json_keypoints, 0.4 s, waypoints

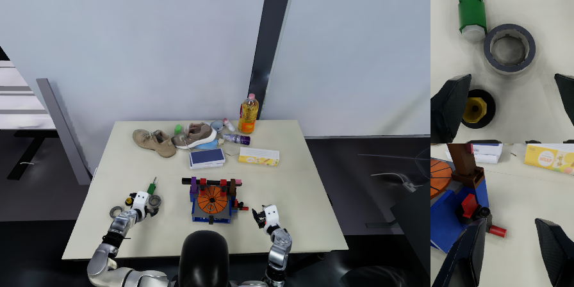R 323 -195 125, 84 40 -36, 43 -90 -2, 42. L 334 277 43, 68 -18 -72, -22 -98 3, 75. Camera -84 -17 987, 66 2 -75, 7 -100 3
{"right": {"points": [221.8, -243.5, 168.4, 309.7, -167.1, 125.9, 336.1, -223.3, 124.9]}, "left": {"points": [253.2, 297.8, 128.4, 324.0, 230.2, 44.2, 344.8, 323.2, 41.0]}}

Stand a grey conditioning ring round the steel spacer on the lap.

{"right": {"points": [222.0, -243.7, 168.5, 309.8, -166.9, 126.2, 336.5, -223.9, 125.0]}, "left": {"points": [286.2, 294.1, 97.3, 359.8, 228.6, 13.8, 380.8, 321.4, 13.9]}}
